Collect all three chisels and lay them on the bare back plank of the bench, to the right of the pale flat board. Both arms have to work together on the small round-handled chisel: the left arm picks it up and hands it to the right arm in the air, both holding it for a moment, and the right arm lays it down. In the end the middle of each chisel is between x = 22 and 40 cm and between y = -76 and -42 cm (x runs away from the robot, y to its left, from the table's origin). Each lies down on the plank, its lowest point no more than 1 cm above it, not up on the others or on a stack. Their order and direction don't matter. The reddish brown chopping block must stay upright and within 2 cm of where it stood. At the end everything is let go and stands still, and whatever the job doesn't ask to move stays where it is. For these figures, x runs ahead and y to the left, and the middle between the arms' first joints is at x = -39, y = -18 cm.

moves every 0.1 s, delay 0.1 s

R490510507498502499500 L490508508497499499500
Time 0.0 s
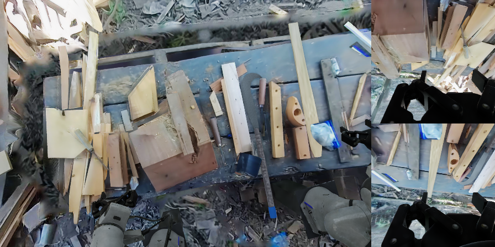C587 R648764263490589544404503472088e672715116 L436762206490588547404503472089e489717066

R480519513496503498500 L481515516495497498500
R463533524493506496500 L465527529491495496500
R450545533491508495500 L451533541488493495500
R442552539489510495500 L441538549485492494500
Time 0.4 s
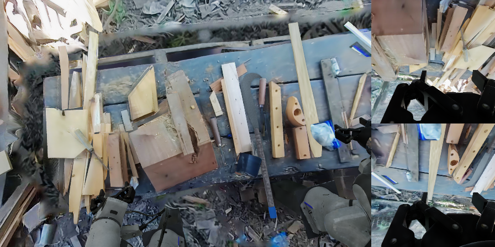C587 R644769266494591542403506475088e670711121 L433767209491590543405505470089e487712072

R439554543488511495500 L436541555483492494500
R437554546487511495500 L434543558483492494500
R438554548487511495500 L433543560483492494500
R440554550487512495500 L435543561483492493500
